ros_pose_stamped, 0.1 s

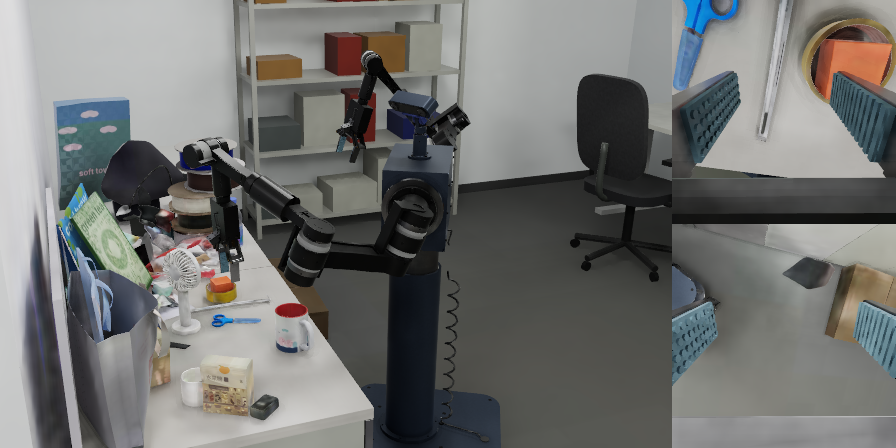R 351 -487 204, 29 1 -96, 64 -75 19, 84. L 517 343 94, -3 -3 -100, 66 -76 0, 61. Base. Head 50 37. Camera -106 2112 911, 17 -92 -34, -98 -19 0
right_pose: {position: {x: 0.3514, y: -0.4869, z: 0.2040}, orientation: {x: 0.924, y: 0.353, z: 0.138, w: 0.048}}
right_gripper: {position: 0.0844}
left_pose: {position: {x: 0.5168, y: 0.3433, z: 0.0938}, orientation: {x: 0.937, y: 0.350, z: -0.017, w: 0.009}}
left_gripper: {position: 0.0612}
base: {forward: 0.0000, left: 0.0000, turn_left: 0.000}
head: {pan: 0.879, tilt: 0.654}

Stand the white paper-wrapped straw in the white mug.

right_pose: {position: {x: 0.3514, y: -0.4870, z: 0.2041}, orientation: {x: 0.924, y: 0.353, z: 0.138, w: 0.048}}
left_pose: {position: {x: 0.5101, y: 0.3493, z: 0.0946}, orientation: {x: 0.963, y: 0.270, z: -0.006, w: 0.002}}
left_gripper: {position: 0.0637}
head: {pan: 0.877, tilt: 0.655}
